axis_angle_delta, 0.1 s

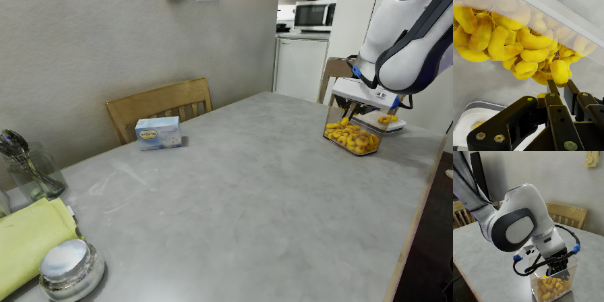R 558 -317 76, 23 -35 -91, 97 15 19, 14. Camera 371 419 365, 60 -59 -53, -71 -70 -3

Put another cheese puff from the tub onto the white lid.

position: -0.6 0.3 0.2; rotation: -0.06 0.94 0.33 1.2; gripper: 1.5
